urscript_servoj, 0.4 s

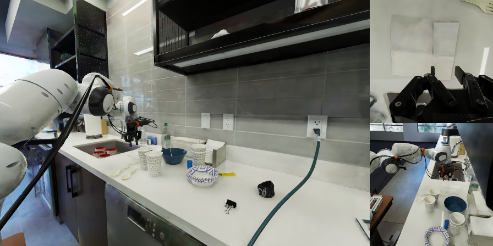R joints 36 52 11 -56 -13 110 -47, 601 519 83, 8 1 -100, -99 -7 -8, 44. Camera 112 -436 347, 73 67 -10, 68 -74 0
servoj([0.6201, 0.9081, 0.1923, -0.9728, -0.2214, 1.9268, -0.8225])
rq_move(123)

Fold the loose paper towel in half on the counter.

servoj([0.6383, 1.0147, 0.1578, -0.9303, -0.2544, 2.0207, -0.8038])
rq_move(138)
